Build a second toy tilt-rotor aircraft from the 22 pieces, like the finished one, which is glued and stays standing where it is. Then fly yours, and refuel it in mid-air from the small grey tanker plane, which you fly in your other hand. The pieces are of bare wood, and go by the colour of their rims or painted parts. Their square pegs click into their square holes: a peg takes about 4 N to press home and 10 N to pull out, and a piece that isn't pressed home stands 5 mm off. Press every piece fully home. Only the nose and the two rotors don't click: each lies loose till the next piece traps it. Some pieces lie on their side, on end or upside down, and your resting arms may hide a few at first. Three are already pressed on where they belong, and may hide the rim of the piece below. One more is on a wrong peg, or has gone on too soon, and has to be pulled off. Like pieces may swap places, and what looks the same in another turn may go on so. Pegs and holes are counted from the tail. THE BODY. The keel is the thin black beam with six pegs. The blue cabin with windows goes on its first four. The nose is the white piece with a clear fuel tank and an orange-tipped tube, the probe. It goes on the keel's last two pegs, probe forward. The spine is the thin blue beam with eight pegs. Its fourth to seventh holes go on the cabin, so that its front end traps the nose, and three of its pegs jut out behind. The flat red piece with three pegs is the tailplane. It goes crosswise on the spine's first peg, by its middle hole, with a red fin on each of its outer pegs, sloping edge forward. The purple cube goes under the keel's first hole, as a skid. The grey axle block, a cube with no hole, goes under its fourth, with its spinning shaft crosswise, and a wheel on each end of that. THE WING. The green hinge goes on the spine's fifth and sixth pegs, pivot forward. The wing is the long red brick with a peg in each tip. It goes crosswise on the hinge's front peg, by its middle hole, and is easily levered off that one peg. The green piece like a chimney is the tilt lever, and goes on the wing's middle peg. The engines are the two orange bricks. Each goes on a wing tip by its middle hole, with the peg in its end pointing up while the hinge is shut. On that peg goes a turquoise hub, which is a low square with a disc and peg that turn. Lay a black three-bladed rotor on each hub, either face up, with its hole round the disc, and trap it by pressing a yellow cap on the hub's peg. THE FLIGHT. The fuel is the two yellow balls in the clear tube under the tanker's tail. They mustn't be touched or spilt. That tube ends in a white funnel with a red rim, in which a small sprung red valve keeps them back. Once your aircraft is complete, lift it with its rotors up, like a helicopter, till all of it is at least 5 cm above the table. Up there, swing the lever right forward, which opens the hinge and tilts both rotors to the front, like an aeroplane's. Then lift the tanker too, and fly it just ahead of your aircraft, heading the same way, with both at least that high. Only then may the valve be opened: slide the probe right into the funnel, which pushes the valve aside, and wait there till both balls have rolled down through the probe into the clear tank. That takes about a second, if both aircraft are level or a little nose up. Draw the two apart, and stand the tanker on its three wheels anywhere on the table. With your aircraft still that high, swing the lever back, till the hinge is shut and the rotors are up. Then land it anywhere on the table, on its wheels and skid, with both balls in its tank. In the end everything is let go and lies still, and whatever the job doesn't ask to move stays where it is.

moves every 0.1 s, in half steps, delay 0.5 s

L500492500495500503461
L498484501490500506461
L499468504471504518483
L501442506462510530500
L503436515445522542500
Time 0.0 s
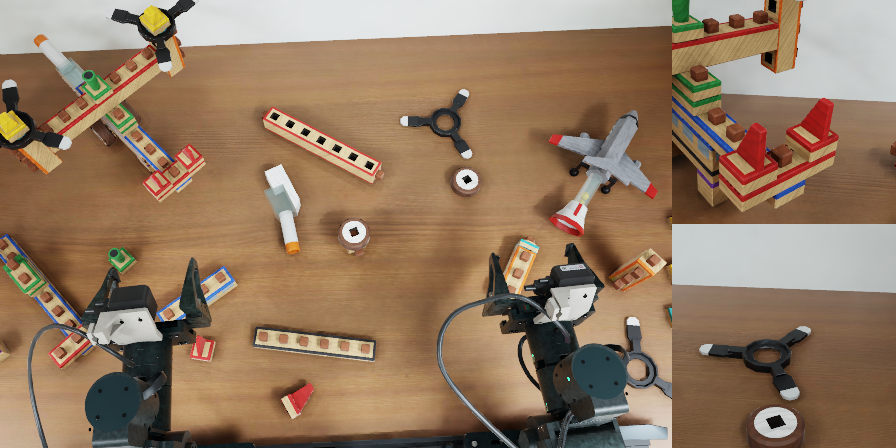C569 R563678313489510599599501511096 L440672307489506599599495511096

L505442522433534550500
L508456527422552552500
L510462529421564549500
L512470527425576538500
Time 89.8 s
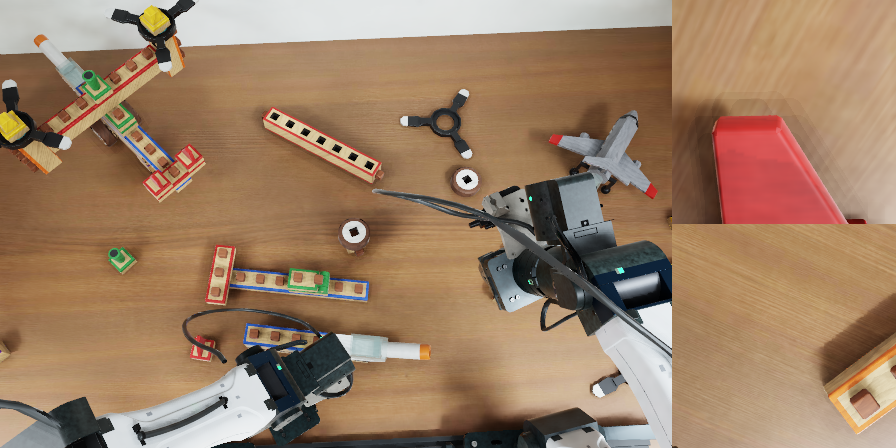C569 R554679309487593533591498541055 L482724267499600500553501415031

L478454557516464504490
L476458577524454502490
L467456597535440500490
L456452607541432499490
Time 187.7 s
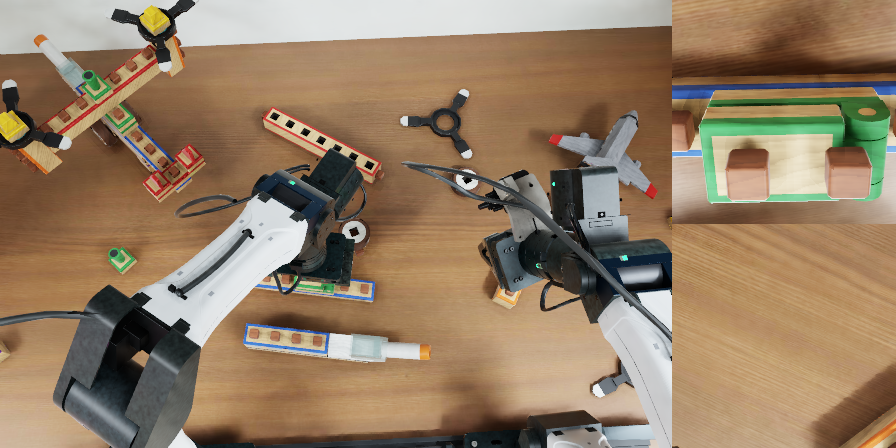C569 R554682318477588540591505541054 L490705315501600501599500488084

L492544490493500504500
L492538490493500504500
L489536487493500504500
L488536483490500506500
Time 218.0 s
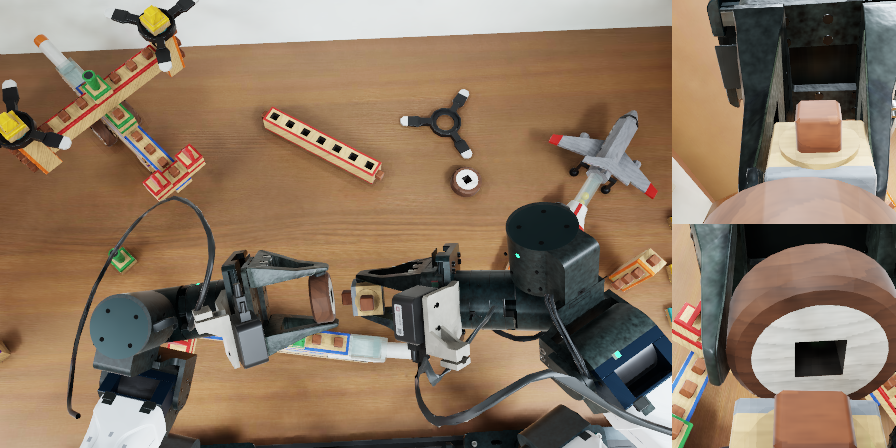C569 R506644290406534510491451586031 L497641288598489514518553417051

R501484494503494505490 L499524496493504503490
R501484494503494505490 L499524496495504503490
R501486496503496505490 L499526498493504504490
R501486496 L500524500493502503490
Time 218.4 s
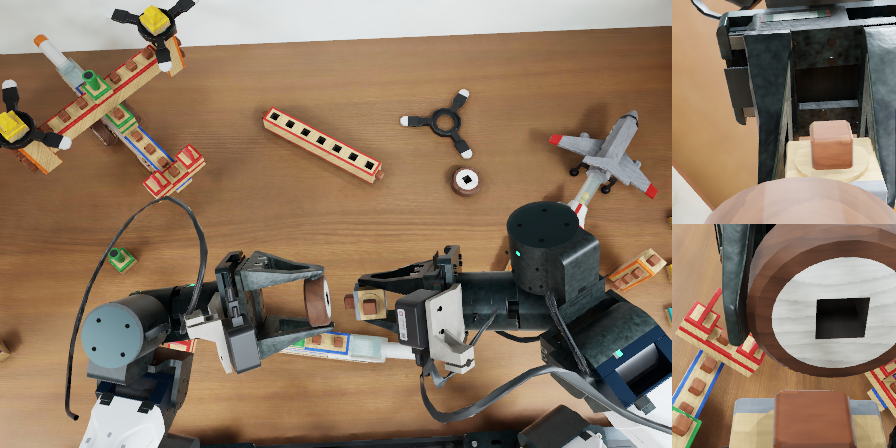C569 R506644288406533507488450586031 L497639286599488511516555418051

R500488498 L500518500
R500488498 L500512500
R500490500
R500490500
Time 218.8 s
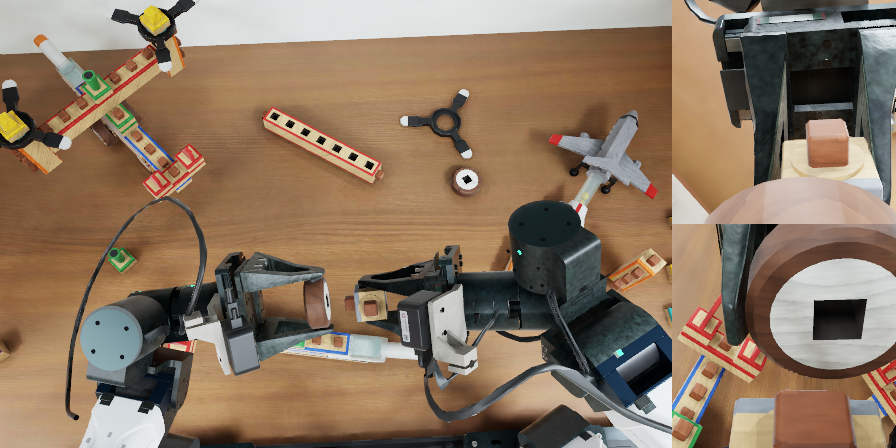C569 R506644288406533506488449585031 L497639286599488510515555418051

R500492500
R500492502
R500492502
R500494502
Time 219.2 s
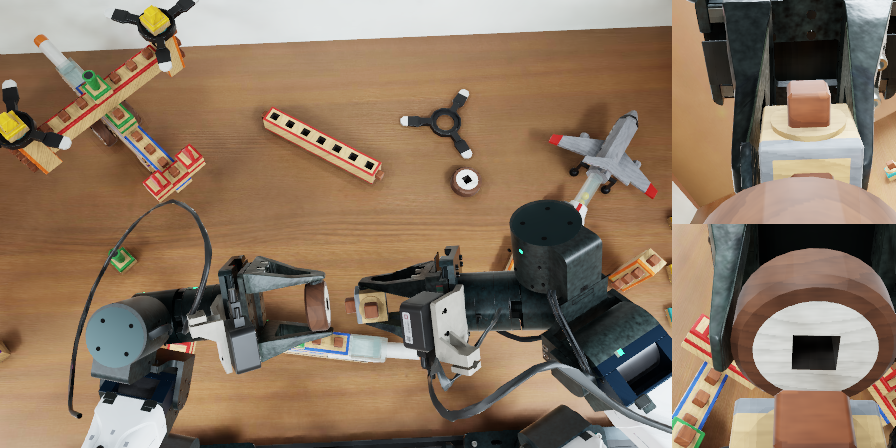C569 R506643288405532504487450585031 L497642286599489509514552416051

hold
hold
hold
L492504506498498501490
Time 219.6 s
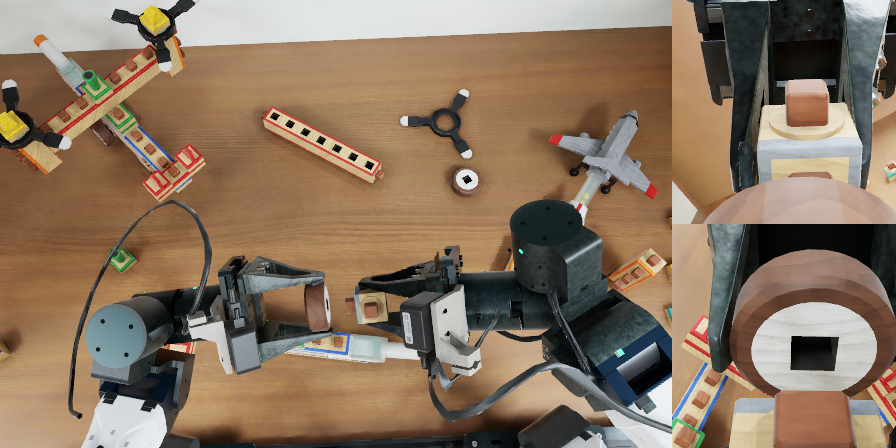C569 R506643288405532504487449585031 L497642286599489509514553416051

L487510511496494501490
L479514511494496501490
L475514509492498500490
L481506504488504499490
L488500499486508499490
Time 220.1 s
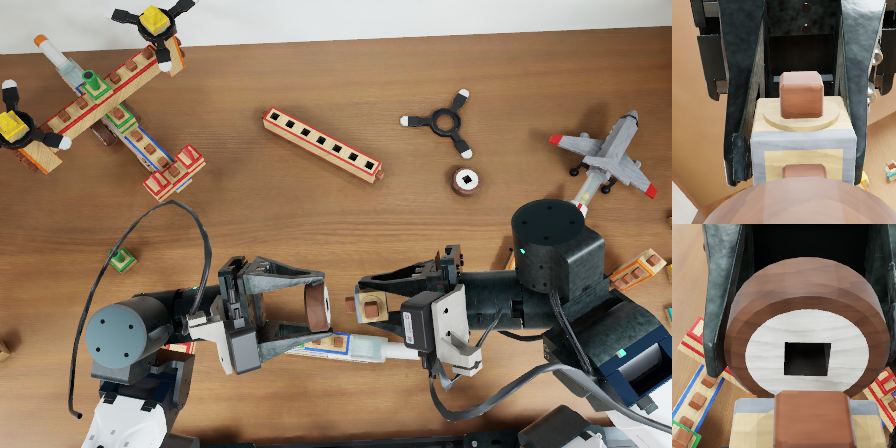C569 R506642288405531504487449585031 L496642286599489510514553416051

L497490512478508497490
L504482528470506495490
L517466559463502491490
L525446584462498487490
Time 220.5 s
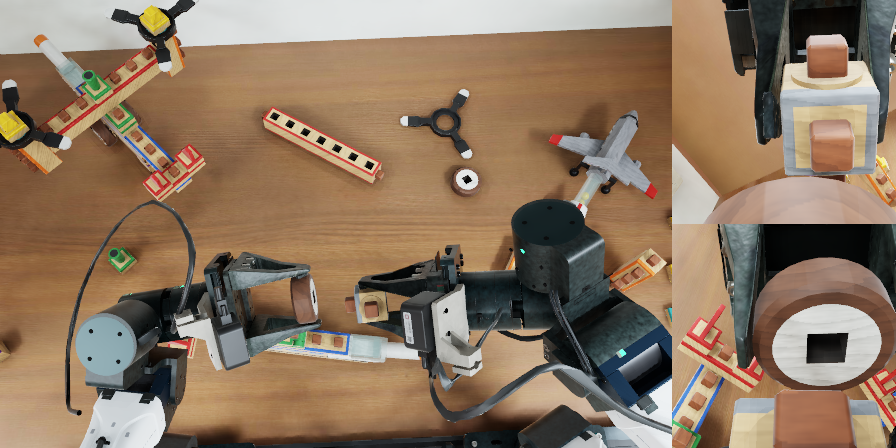C569 R506642288405531504487449585031 L493643288598488514518555418051

L537450613452490485490
L543462631444482485490
L549482639441476490490
L553496642442472495490
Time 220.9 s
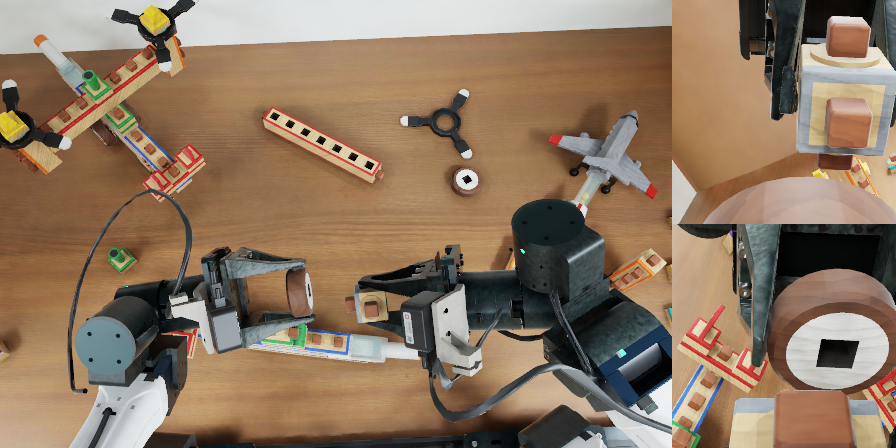C569 R506642288405531504487449585031 L492643292599488512516543411051

L556516637444468503490
L560530631444468510490
L561548617448466519490
L561560607451468525490
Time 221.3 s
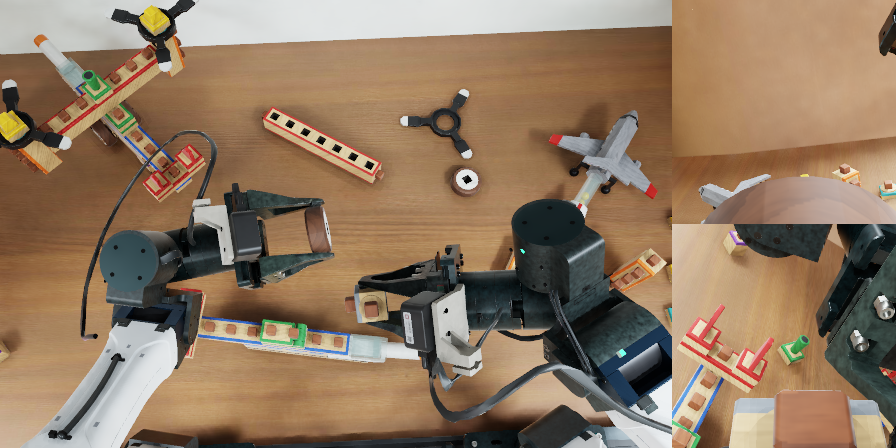C569 R506642288405531504487449585031 L497641310598489519520512403051

L559578590453470532490
L558588577456472539490
L553600556456474547490
L548604542459476552490
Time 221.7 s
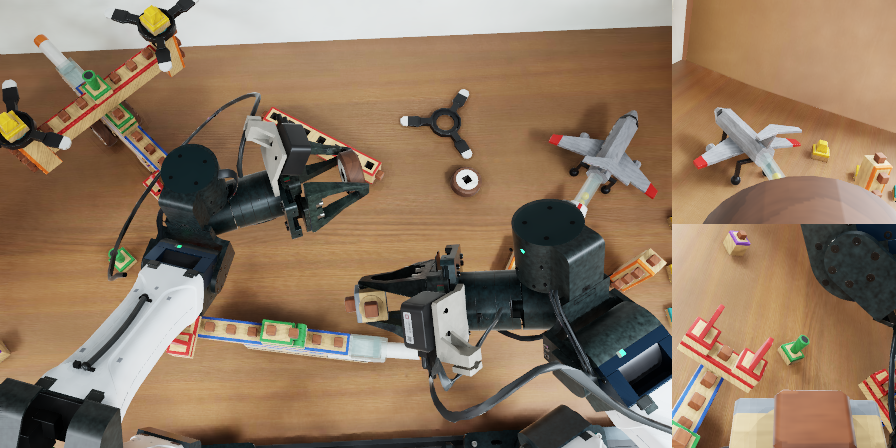C569 R506642288405531504487449585031 L508651333593509535536469412051

L538604523463480559490
L529608509466484564490
L515602489471490571490
L503598478472494576490
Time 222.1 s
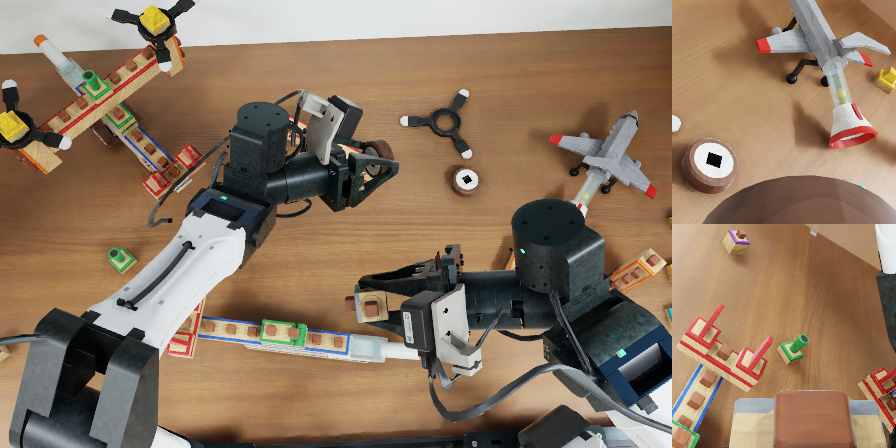C569 R506642288405531505487449585031 L517672344582544537556450434051

L486582470479500573490
L477568468484504570490
L467556467487506563490
L468550472491508555490
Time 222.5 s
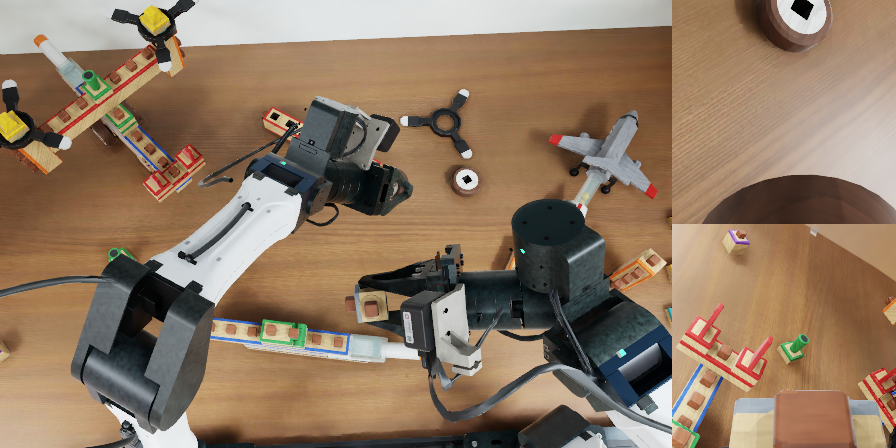C569 R506642288405531505487449585031 L521695342556580522578458453051

L468546480496508542490
L471544485497506532490
L483536494501504521490
L491534496501504513490
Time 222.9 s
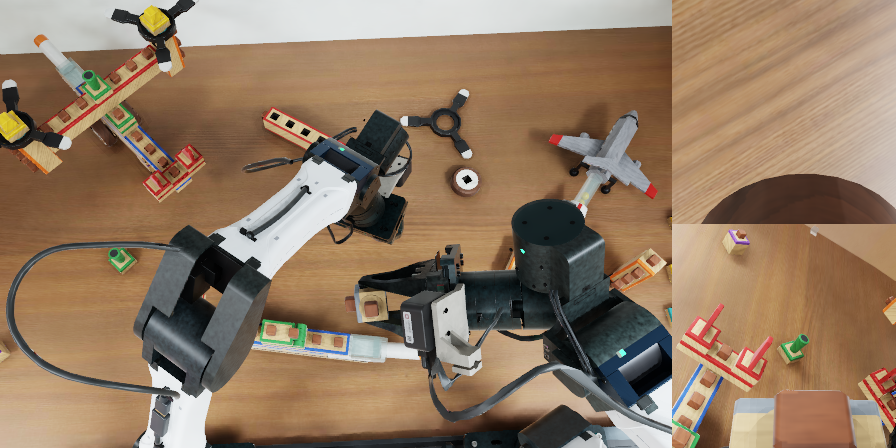C569 R506642288405531505487449585031 L516711332520598503589483458051

L497532493500504508490
L501534494499504506490
L504532493499504506490
L504532493499504504490
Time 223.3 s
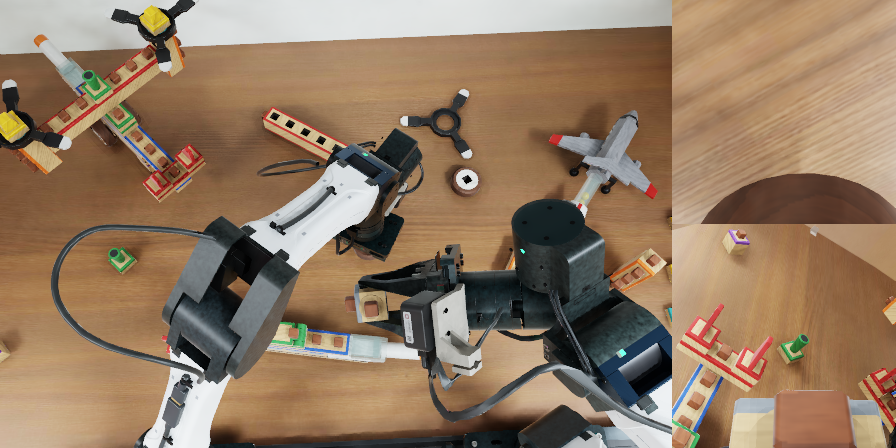C569 R506642288405531505487449585031 L511717329504600499590496457051

L507522497501504502490
L510516500502504500490
L509510498
L505510495
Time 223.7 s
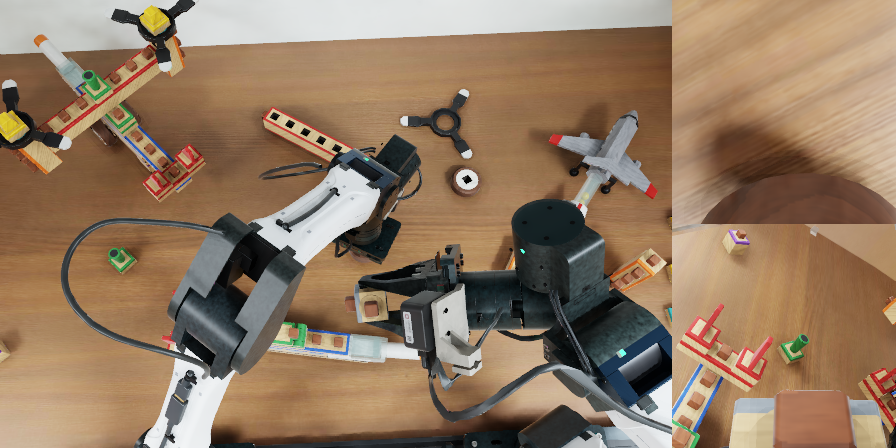C569 R506642288405531505487449585031 L510721330501600500590499457051

L504510493
L504510493
L504510493
L504510493
